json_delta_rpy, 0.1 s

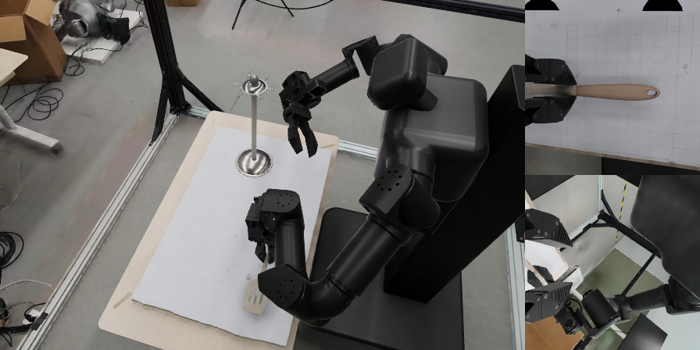R 260 -61 273, -42 89 -17, 68 43 59, 52. L 301 229 56, -8 13 -99, -100 -1 8, 15. Camera 175 727 1202, 17 -57 -80, -96 -28 0

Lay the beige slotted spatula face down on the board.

{"right": {"grip": 0.50}, "left": {"position": {"x": 0.3, "y": 0.4, "z": -4.0}, "rotation": {"roll": 0.1, "pitch": -0.1, "yaw": 0.1}, "grip": 0.00}}
